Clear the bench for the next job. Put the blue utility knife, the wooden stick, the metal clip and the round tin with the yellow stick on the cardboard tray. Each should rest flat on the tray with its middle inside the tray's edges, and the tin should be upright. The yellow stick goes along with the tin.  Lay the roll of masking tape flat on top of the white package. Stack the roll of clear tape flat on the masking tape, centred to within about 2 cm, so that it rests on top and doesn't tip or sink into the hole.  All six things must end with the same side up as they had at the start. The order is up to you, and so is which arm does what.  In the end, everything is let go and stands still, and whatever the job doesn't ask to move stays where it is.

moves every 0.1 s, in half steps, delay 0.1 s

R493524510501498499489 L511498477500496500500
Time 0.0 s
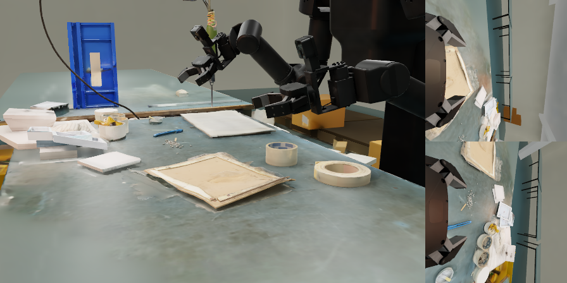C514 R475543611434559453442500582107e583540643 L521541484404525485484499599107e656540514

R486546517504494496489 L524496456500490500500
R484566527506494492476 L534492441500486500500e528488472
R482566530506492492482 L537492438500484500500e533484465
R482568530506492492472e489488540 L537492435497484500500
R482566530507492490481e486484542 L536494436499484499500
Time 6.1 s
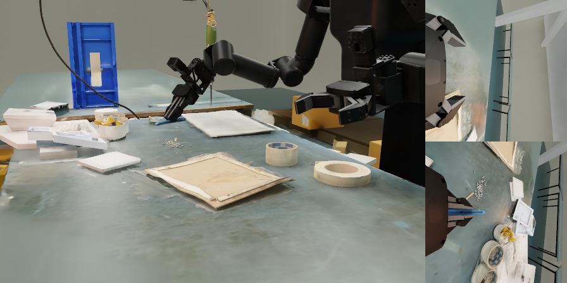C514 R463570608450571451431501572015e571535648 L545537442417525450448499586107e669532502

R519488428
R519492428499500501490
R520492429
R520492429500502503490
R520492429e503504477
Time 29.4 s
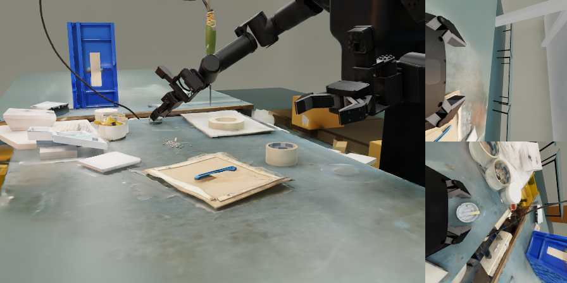C514 R443582667434571525536500593072e549499678 L545537442417525450448499586107e669532502

R492510503
R492510503
R493510504
R494506503500500500460
R499504501500500500460
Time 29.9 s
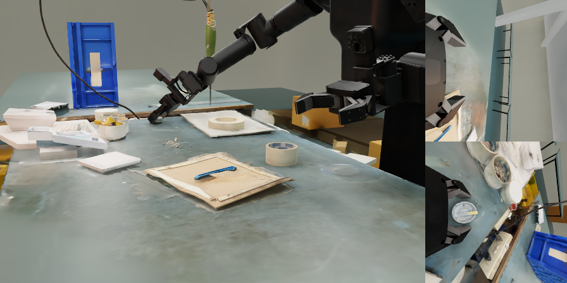C514 R441584668434571525536500593063e548500676 L545537442417525450448499586107e669532502

R500502500500500500460
R500500500500500500460
R501502499500500500460
R500502500500500500460
R500502500
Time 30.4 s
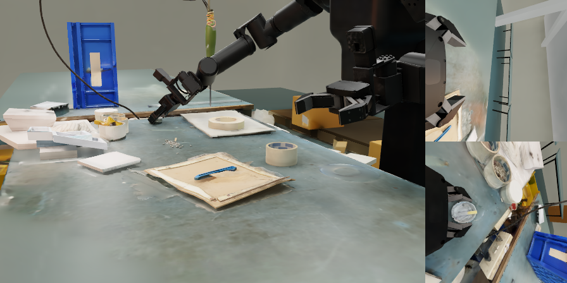C514 R440584668434571525536501593054e548500676 L545537442417525450448499586107e669532502

R501500501
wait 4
R501472499
R501442499
R503430480501498501490
R506438458
R512460435499492501490
R513474431499488501490
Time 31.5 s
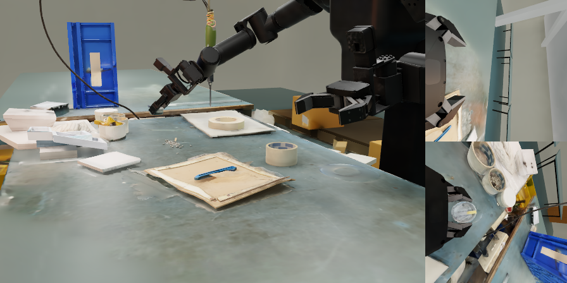C514 R443572660434571524534500594054e549495680 L545537442417525450448499586107e669532502

R516486431499488501490
R517494429500488500490
R519498428500488500490
R519500422500488500490
R517500424499488501490
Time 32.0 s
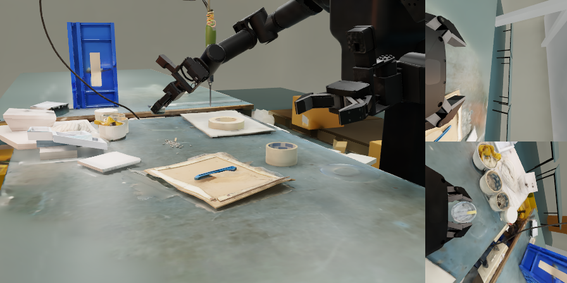C514 R447570644431571518524499597054e549496679 L545537442417525450448499586107e669532502

R517500424499486501490
R519498425500486500490e500524486
R519498425500486500490e500526483
R519500425497488500490
R520502427499488499490
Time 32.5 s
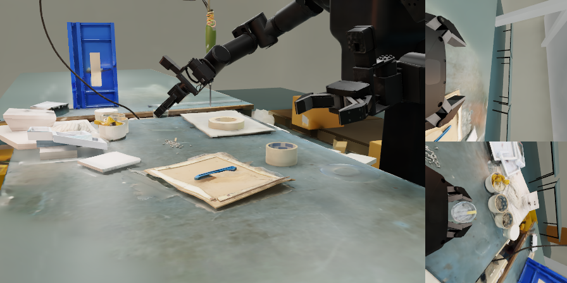C514 R452570626430571509513500599054e548501676 L545537442417525450448499586107e669532502

R519498425500486500490
R517496424499486501490
R517496424499486501490
R517498424500486500490
R517496424500484500490
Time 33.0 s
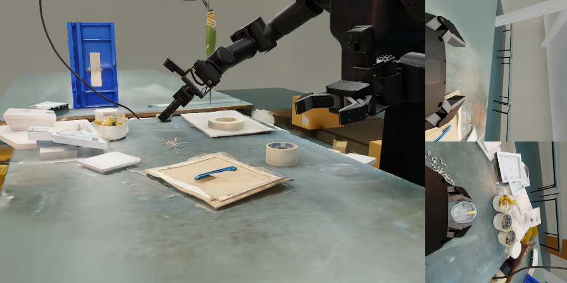C514 R457571608430571501501499600054e547505671 L545537442417525450448499586107e669532502

R516494422499484501490
R516496425499486501490e496526470
R517496424499486501490e496528467
R519498425497486500490
R520498427499486499490
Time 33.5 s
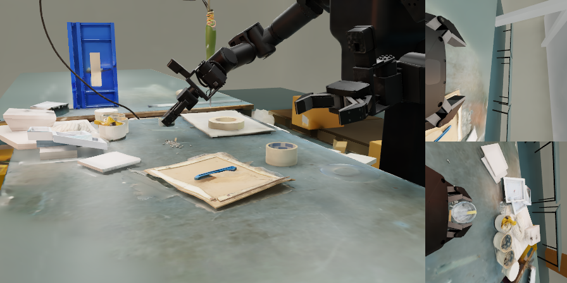C514 R462571590430571491488500599054e545509664 L545537442417525450448499586107e669532502

R516496425500486500490
R516496425499486501490
R517496427499486501490
R517496427500484500490
R516496425500484500490
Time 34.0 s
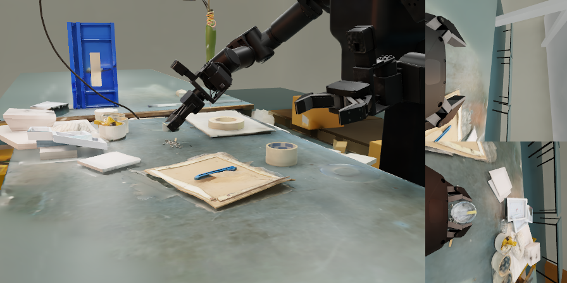C514 R467571571432571482475500597054e542513655 L545537442417525450448499586107e669532502

R514496427499486501490e497520455
R516496425499486501490e499522453
R519498425499486499490
R517498427500486500490
R514494427499486501490
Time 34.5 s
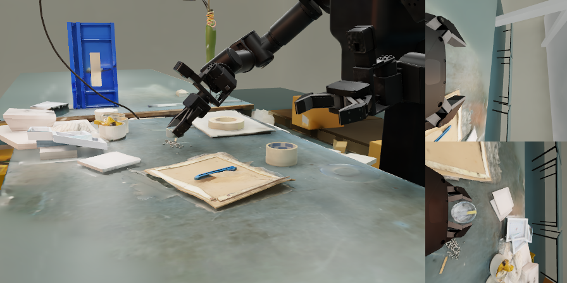C514 R471571554435571474463500593054e540516644 L545537442417525450448499586107e669532502

R517496427499486501490
R517496427500488500490
R517496424500488500490
R516496425499486501490e500508443
R517496427500486503490e502508445
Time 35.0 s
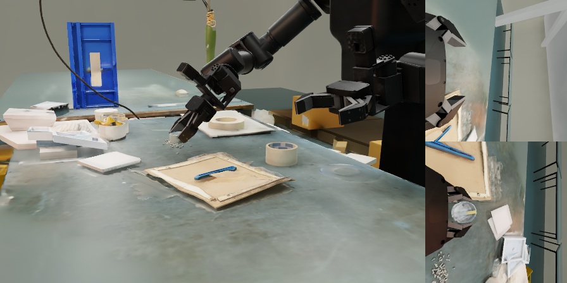C514 R476571535438571466452500588054e539517632 L545537442417525450448499586107e669532502

R519498428500488500490
R519498425500488500490
R514494427499488501490
R517500427500488500490
R517504429500490500490
